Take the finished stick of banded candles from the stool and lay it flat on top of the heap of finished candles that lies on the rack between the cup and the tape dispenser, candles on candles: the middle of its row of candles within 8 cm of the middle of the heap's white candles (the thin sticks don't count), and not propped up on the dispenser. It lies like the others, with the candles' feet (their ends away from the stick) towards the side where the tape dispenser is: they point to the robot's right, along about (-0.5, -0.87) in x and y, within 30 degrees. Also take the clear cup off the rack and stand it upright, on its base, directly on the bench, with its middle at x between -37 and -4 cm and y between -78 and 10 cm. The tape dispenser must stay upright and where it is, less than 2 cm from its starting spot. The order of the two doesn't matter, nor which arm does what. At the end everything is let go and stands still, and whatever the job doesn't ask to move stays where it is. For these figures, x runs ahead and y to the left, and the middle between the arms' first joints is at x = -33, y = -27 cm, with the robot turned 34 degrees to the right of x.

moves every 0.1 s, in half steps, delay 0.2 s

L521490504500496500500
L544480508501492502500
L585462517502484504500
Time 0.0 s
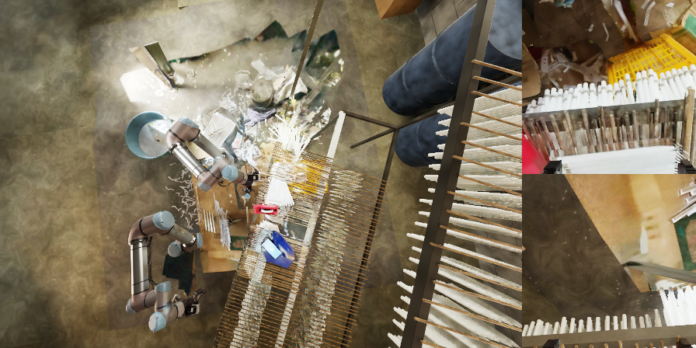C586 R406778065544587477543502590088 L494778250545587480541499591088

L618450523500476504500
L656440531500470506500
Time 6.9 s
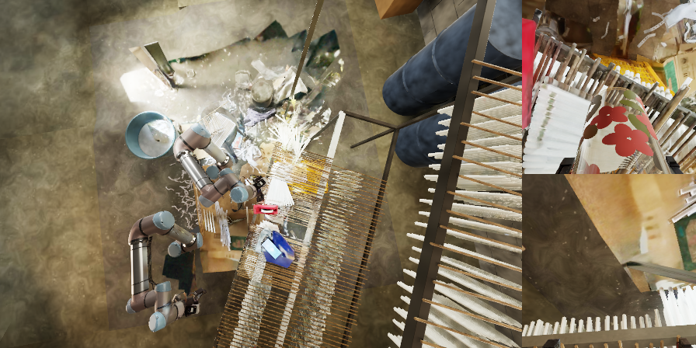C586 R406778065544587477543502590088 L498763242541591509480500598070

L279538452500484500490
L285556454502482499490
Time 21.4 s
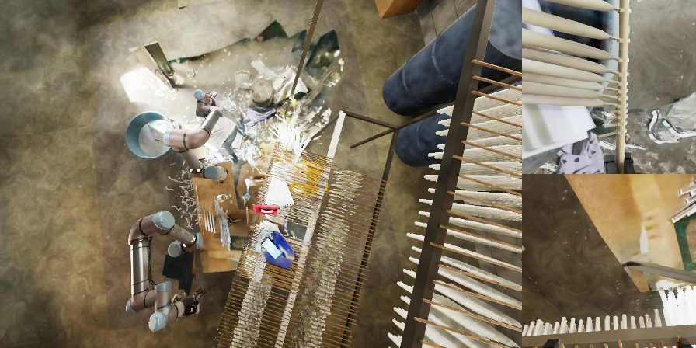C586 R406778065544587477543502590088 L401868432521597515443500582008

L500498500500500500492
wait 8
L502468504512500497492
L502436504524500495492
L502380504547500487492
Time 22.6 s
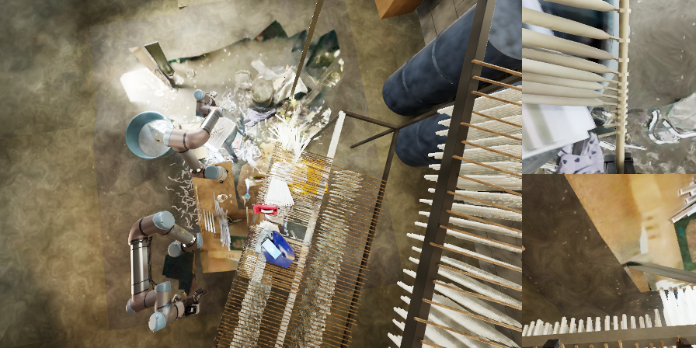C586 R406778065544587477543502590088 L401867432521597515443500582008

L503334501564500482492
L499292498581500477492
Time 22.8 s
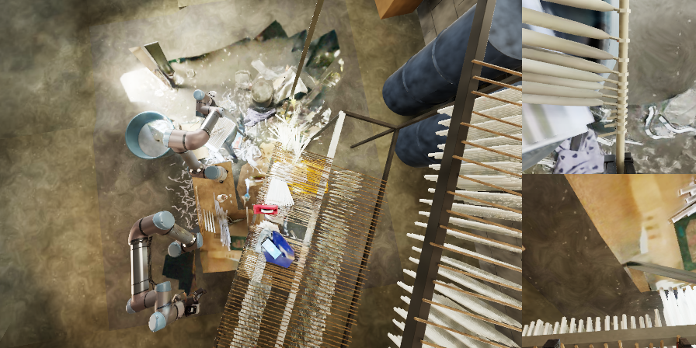C586 R406778065544587477543502590088 L401863433522595520443496582008

L500262494593500473492
L498252490601502472492
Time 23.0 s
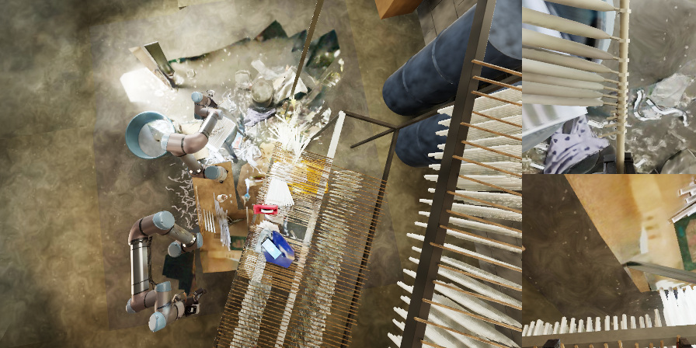C586 R406778065544587477543502590088 L401852433526590534442487581008

L496248484606502469492
L494266481606502469492
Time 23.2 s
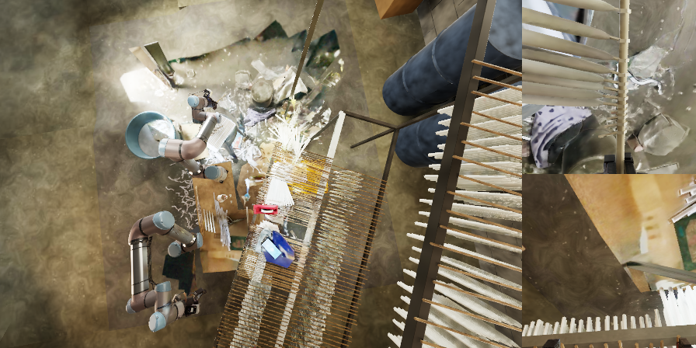C586 R406778065544587477543502590088 L401834433532577555441471575008

L495284476604500470492
L496318476599500472492
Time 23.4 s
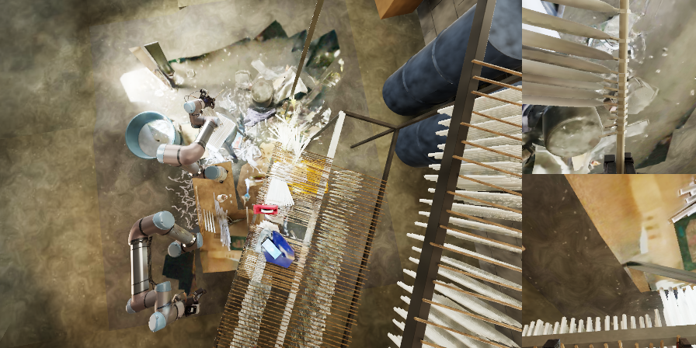C586 R406778065544587477543502590088 L401822433536565567439462570008

L500346474595500474492
L516350472581500477492
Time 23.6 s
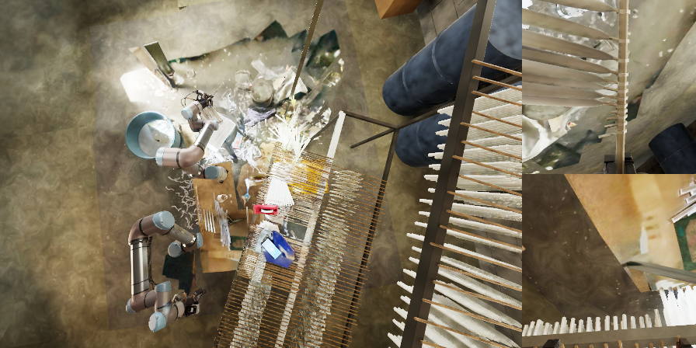C586 R406778065544587477543502590088 L401807432540541582436449557008

L532344467571500479492
L572334449556508484492
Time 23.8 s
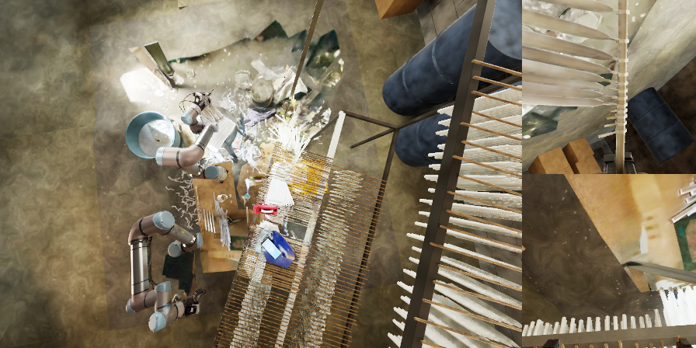C586 R406778065544587477543502590088 L401798431542524588433443547008

L608326432542516487492
L645330410527522493492
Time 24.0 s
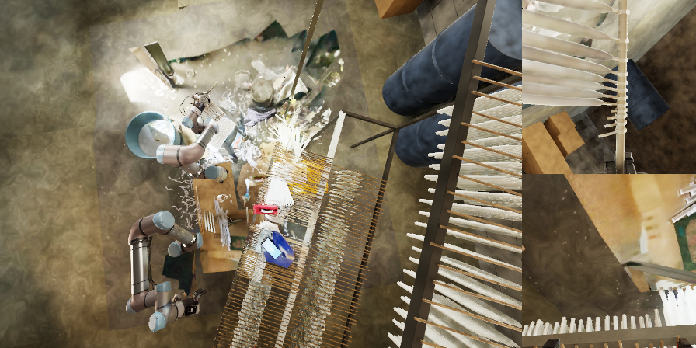C586 R406778065544587477543502590088 L403791429542513590431440541008

L668340394516526496492
L687354382506530500492
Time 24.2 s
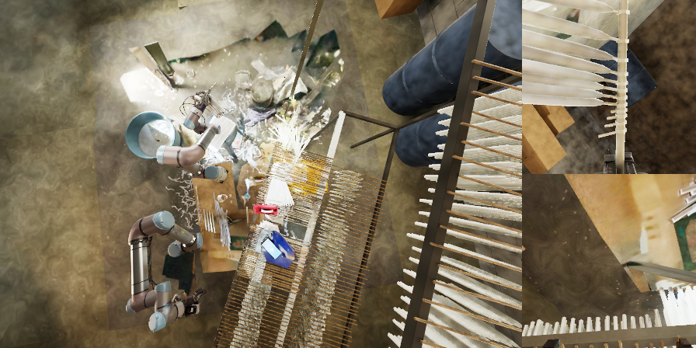C586 R406778065544587477543502590088 L413777423547504588432438539008

L695366374501532502492
L699372368499534503492
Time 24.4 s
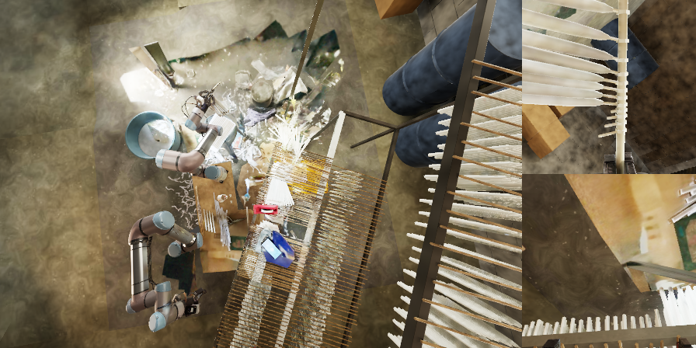C586 R406778065544587477543502590088 L421770419551502586433438541008

L703376367498536505492
L700378361498536505492
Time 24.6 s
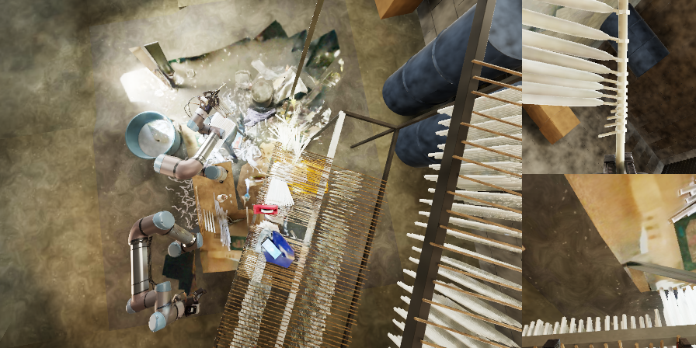C586 R406778065544587477543502590088 L436760409558502581437437546008

L699378358498536505492
L695380348498536505492
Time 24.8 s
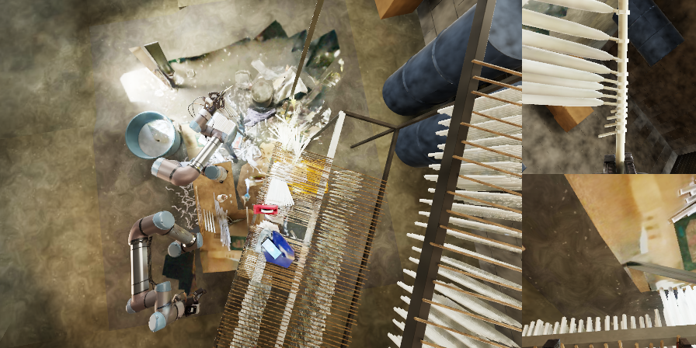C586 R406778065544587477543502590088 L449752401564503577442437551008

L692384341497536503492
L686388331497536503492
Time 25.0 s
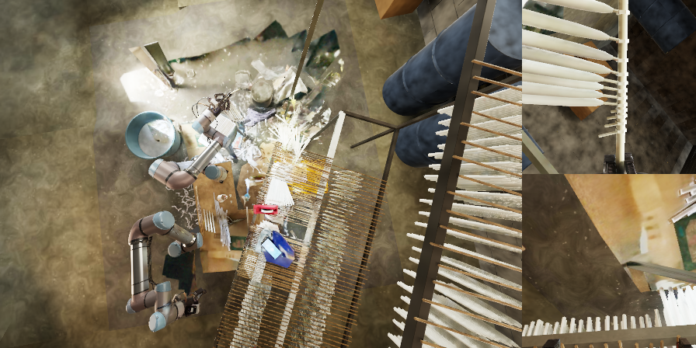C586 R406778065544587477543502590088 L461745392570504572446437556008

L678392323497538503492
L669398312495538504492
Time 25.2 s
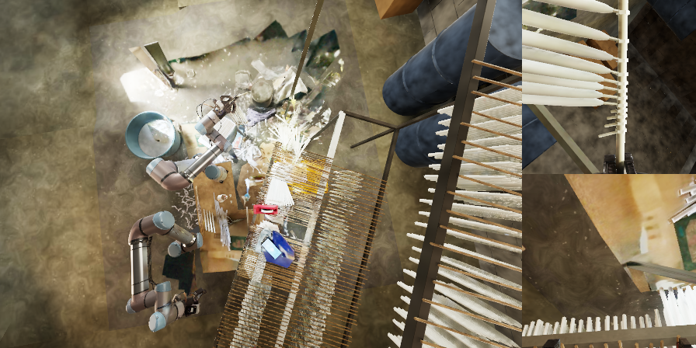C586 R406778065544587477543502590088 L473738383575505566451437560008

L661404302496540506492
L649412289496540506492
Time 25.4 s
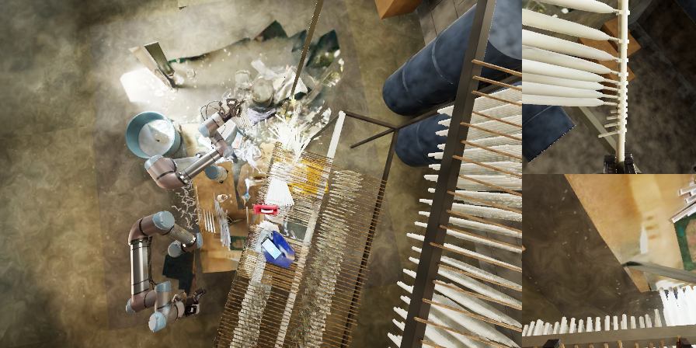C586 R406778065544587477543502590088 L481733375579506561455437563008

L640418278498540505492
L627430266498540505492
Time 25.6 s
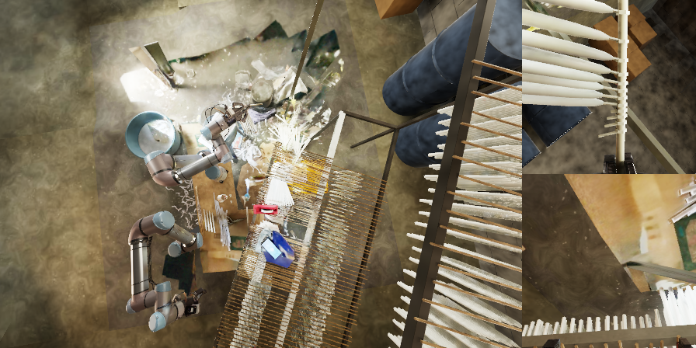C586 R406778065544587477543502590088 L491728363583508555462437567008

L617438257497542503492
L603450250497542503492
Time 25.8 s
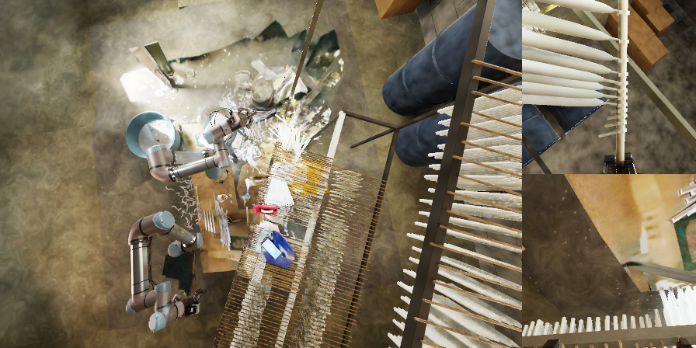C586 R406778065544587477543502590088 L499723349588509547468437571008

L594460245497540503492
L584472241498540505492
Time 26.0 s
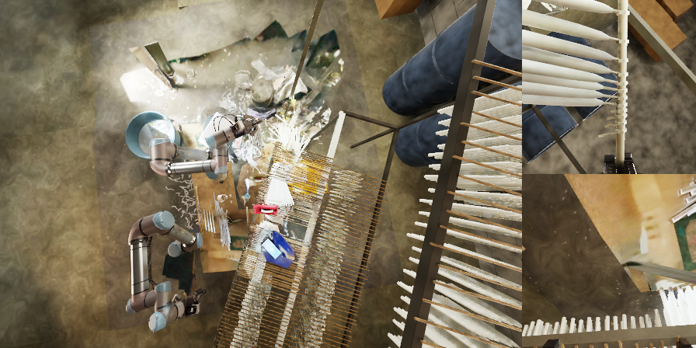C586 R406778065544587477543502590088 L506719335591510539475437574008

L575482236498538505492
L565492233498538505492
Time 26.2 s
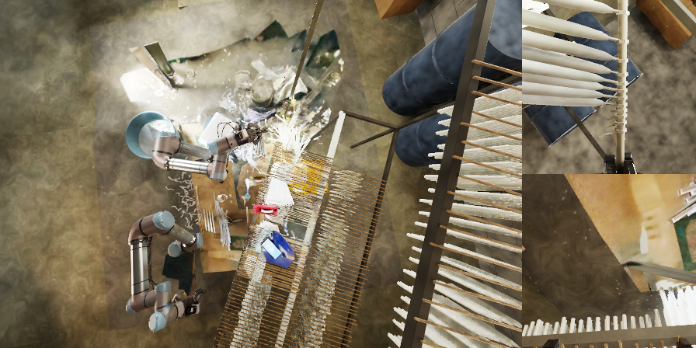C586 R406778065544587477543502590088 L512717319594511531482438576008

L558502230497538503492
L548510227497536503492
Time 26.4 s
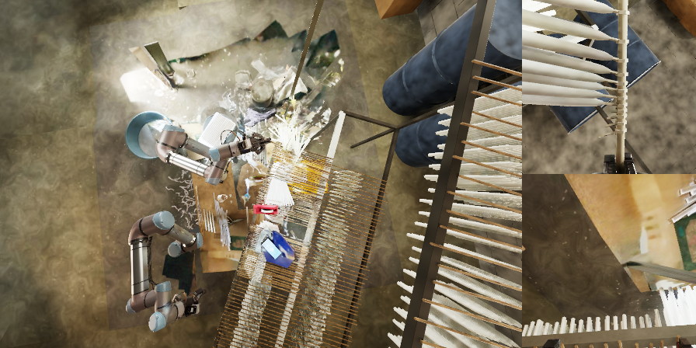C586 R406778065544587477543502590088 L517716303596512524489438578008

L543520225497536503492
L536528226497536503492
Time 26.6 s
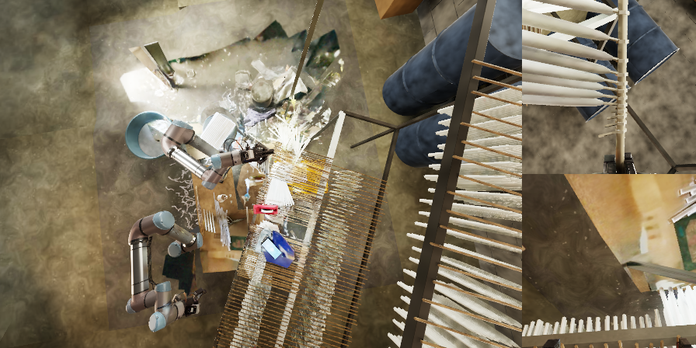C586 R406778065544587477543502590088 L520716287598513516495438579008

L532532225498536505492
L526534238498534505492
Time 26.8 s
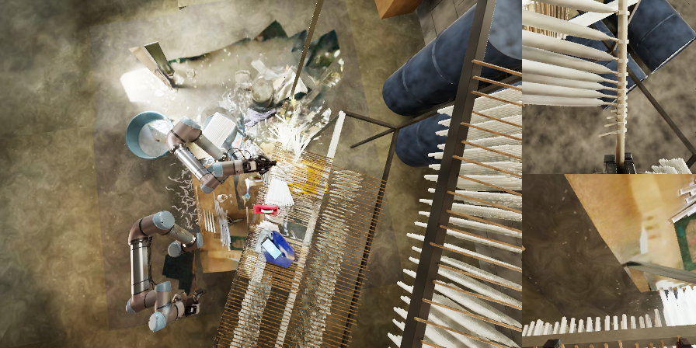C586 R406778065544587477543502590088 L523718267599514507503439579008

L524534252498532505492
L518530296497526503492
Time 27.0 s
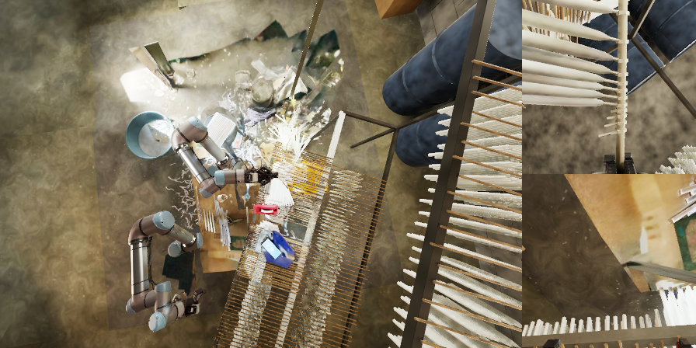C586 R406778065544587477543502590088 L525719255599515501508439579008

L515524336499522503492
L509518390498514501492
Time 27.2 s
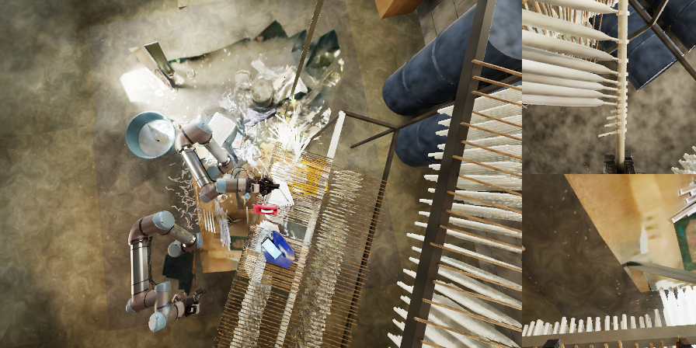C586 R406778065544587477543502590088 L526722238599516493515440579008

L505512433500510500492
L502506462
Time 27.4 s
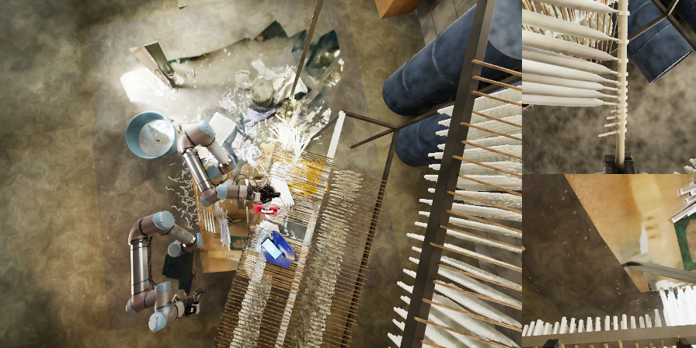C586 R406778065544587477543502590088 L527722231598516490517440578008

L501504482
L501502491
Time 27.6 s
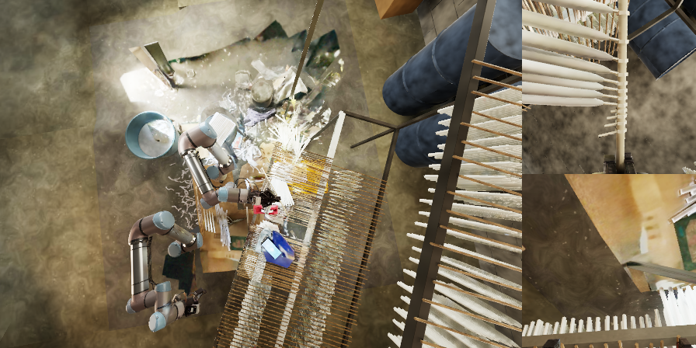C586 R406778065544587477543502590088 L527723228598516489519441578008

L502502495
L500502496
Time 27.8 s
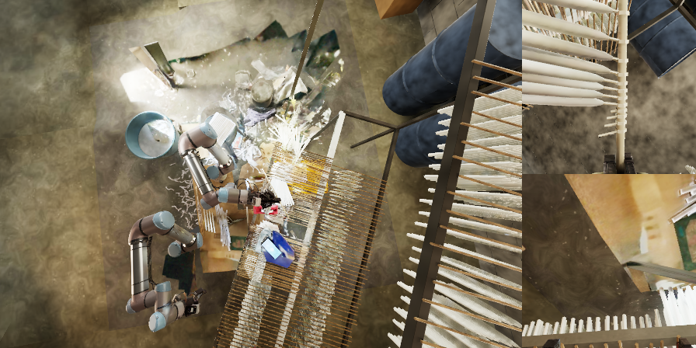C586 R406778065544587477543502590088 L527723227598516488519440578008

L501502497
hold
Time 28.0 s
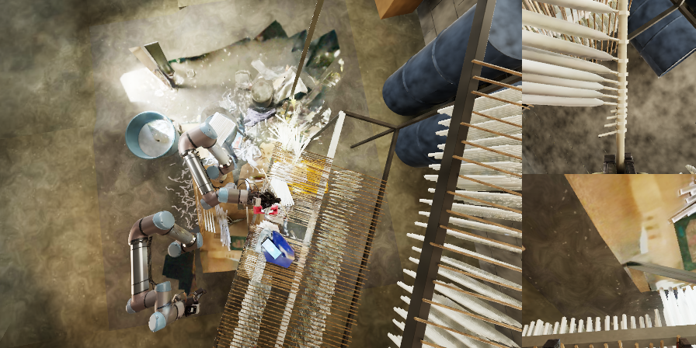C586 R406778065544587477543502590088 L527723227598516488519440578008

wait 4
L522512502499496509492
L544522506498494516492
L579540517496486528492
L606556528496480538492
L631568541495474545492
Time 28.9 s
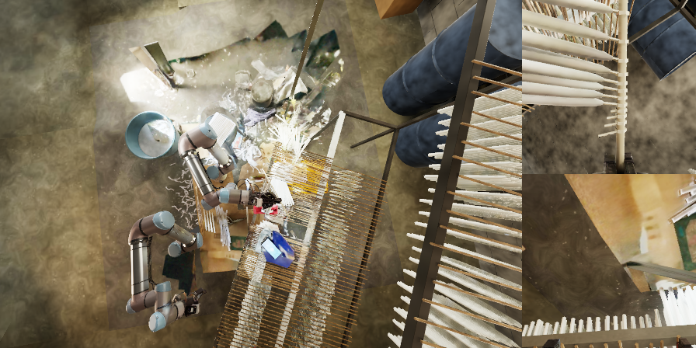C586 R406778065544587477543502590088 L530725227597520489520441578008

L648574554493470551492
L651582568489468552492
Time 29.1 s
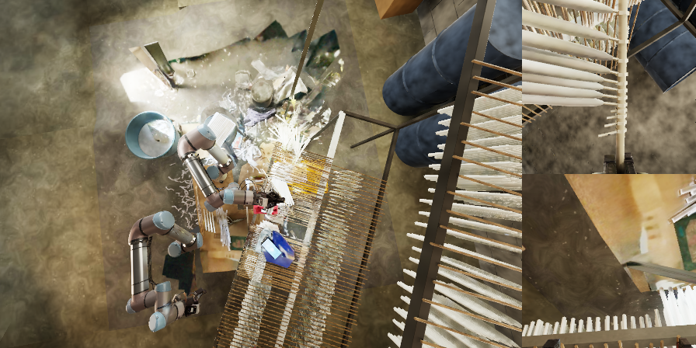C586 R406778065544587477543502590088 L539729229595530495522444580008

L651586578487466553492
L643594590485464554492
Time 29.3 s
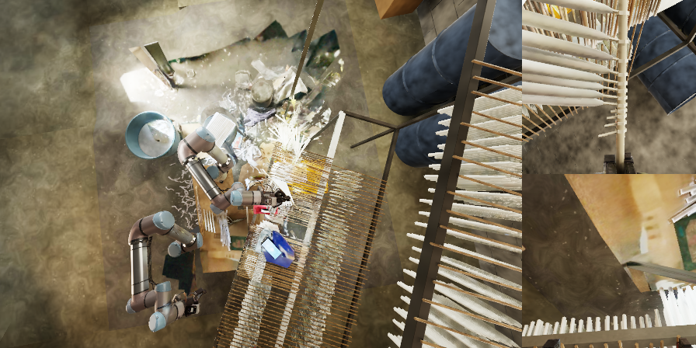C586 R406778065544587477543502590088 L546733231593537499523447582008

L635600598485464554492
L624612602483466554492
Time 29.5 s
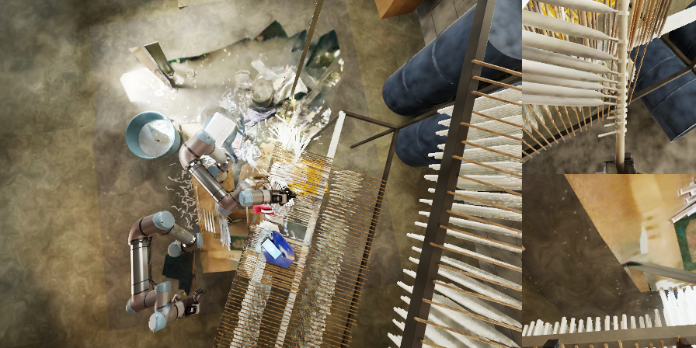C586 R406778065544587477543502590088 L555738236588547504522452585008

L614620604482466555492
L605634593480474556492
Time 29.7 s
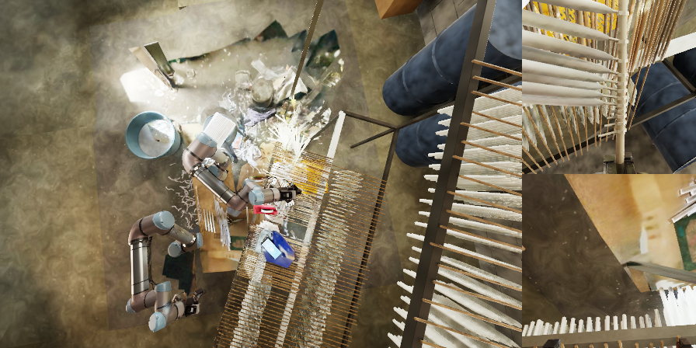C586 R406778065544587477543502590088 L564744242582557508521457588008

L598644581478480557492
L587656564476488557492
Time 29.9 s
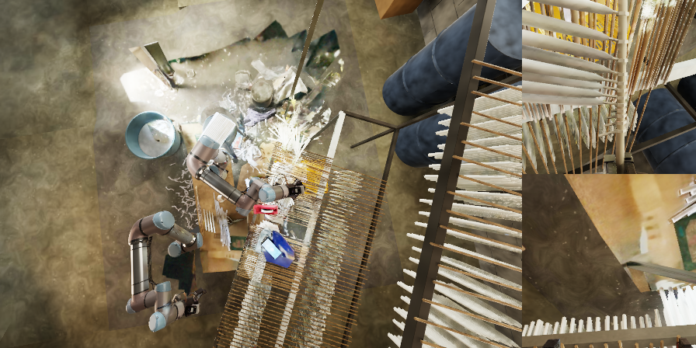C586 R406778065544587477543502590088 L571751248574567511520462590008

L577666551475494556492
L564674539475496556492
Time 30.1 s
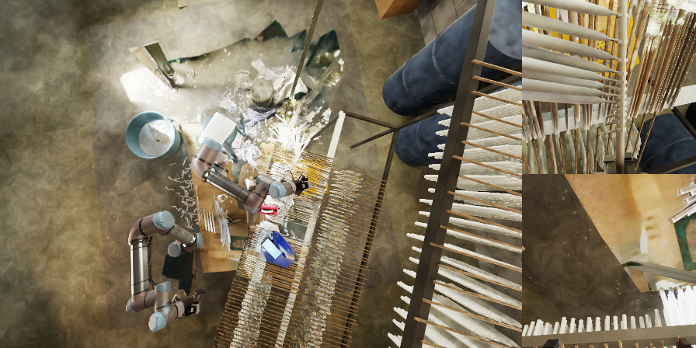C586 R406778065544587477543502590088 L578762253563577510521471593008

L549680530475498556492
L534670519476498551492
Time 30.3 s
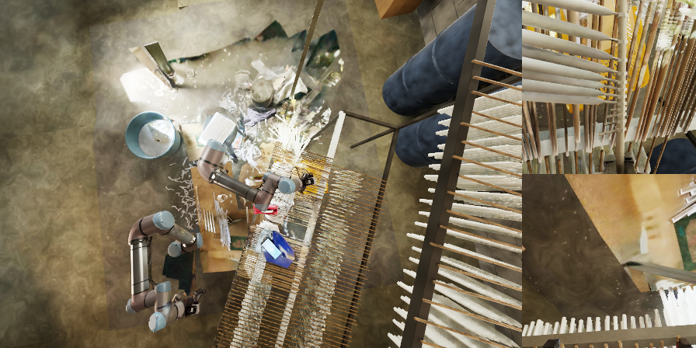C586 R406778065544587477543502590088 L582773255553584506524478595008

L521658513479498548492
L510636509482498540492
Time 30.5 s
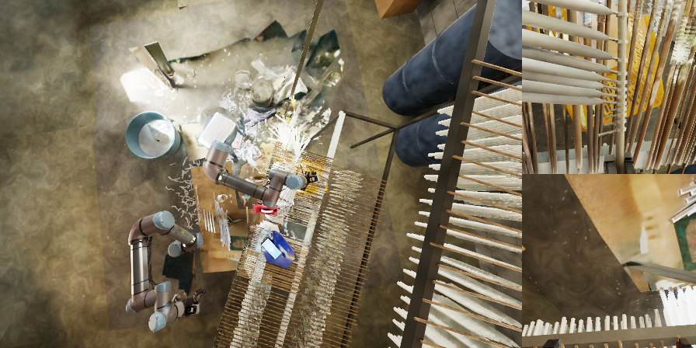C586 R406778065544587477543502590088 L584783257544590502525486596008

L504616505486500534492
L499592503489500526492
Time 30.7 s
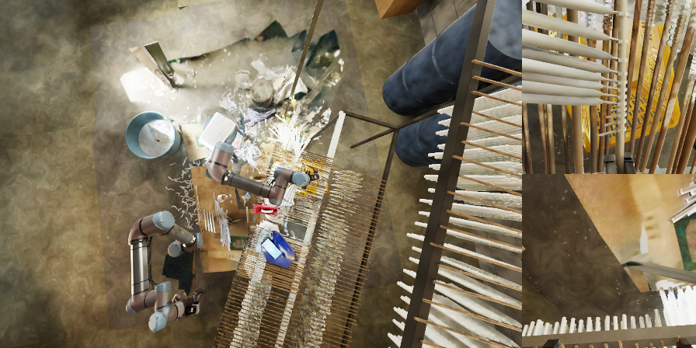C586 R406778065544587477543502590088 L585792257535593498526492596008

L498574501489500522493
L496552502493500516492
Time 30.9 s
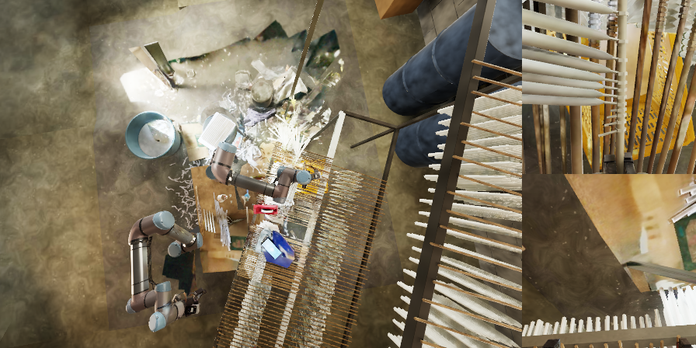C586 R406778065544587477543502590088 L585797257531595496526495596008

L498534501496500510492
L498518501498500505492
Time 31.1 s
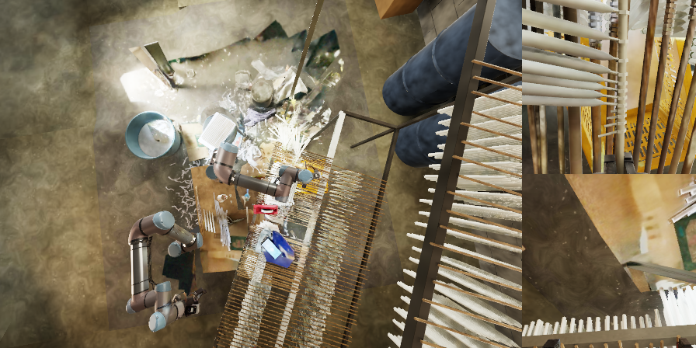C586 R406778065544587477543502590088 L585801257527596494527499596008

L498510501
L498506501
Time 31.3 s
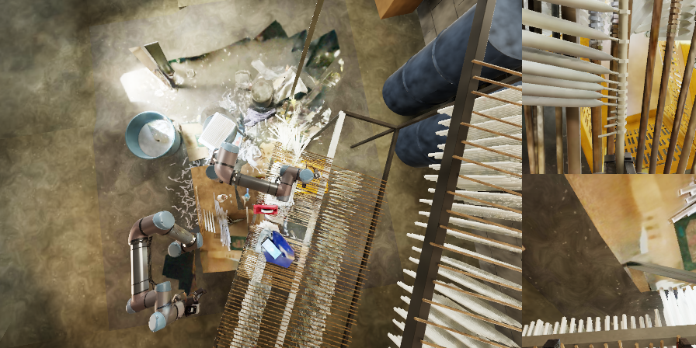C586 R406778065544587477543502590088 L585803257525597493527500596008

L498504501
L498504501
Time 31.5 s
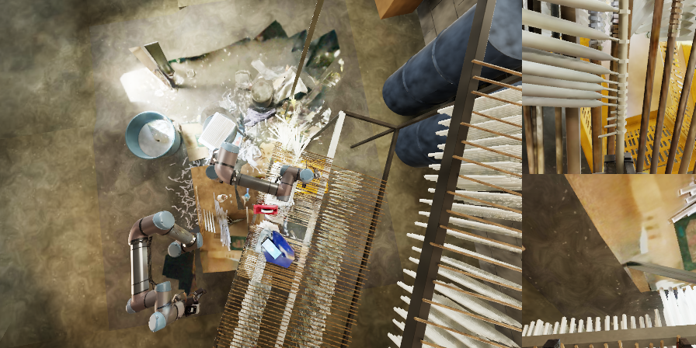C586 R406778065544587477543502590088 L585803257525597493527500596008

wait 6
L500500500500500500516
L500498500500500500516
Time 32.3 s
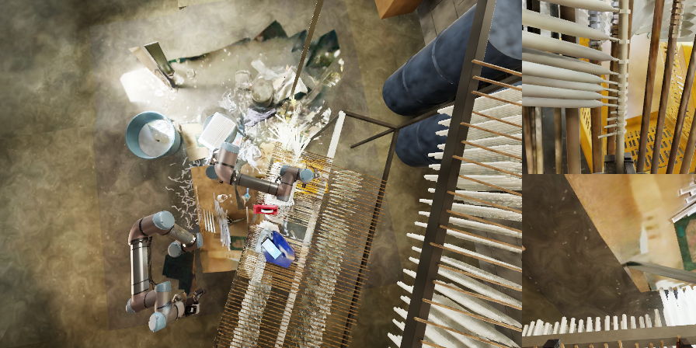C586 R406778065544587477543502590088 L585803257525597493527500596008

L500498500500500500516
L500496500500500500516
